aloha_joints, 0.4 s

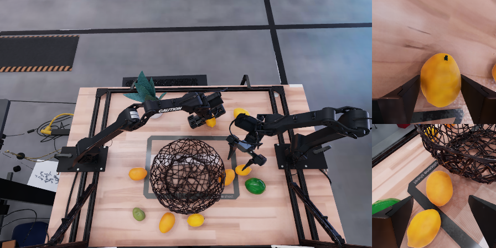R joints -16 76 30 -19 -47 -44, -51 -191 93, -62 48 -62, 71 68 -19, 70. L joints 19 150 131 -49 1 -90, 184 -98 32, 12 -36 -92, 29 -88 38, 51. Camera -292 23 1014, 42 0 -91, -1 -100 -1
[0.325, 2.611, 2.288, -0.860, 0.009, -1.571, 0.64, -0.277, 1.331, 0.516, -0.326, -0.822, -0.767, 0.87]

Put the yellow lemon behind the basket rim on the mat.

[0.327, 2.598, 2.288, -0.876, 0.013, -1.569, 0.13, -0.298, 1.321, 0.523, -0.357, -0.818, -0.767, 1.00]
